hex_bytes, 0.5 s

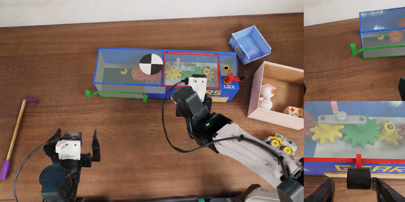R 116 758 325, 2 66 75, 100 0 -3, 46. L -227 715 185, -2 29 96, 99 13 -2, 99. Camera 885, -1 93 37, 100 1 0

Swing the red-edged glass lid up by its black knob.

8027FA85B7F680B7E089C800800800800800800013
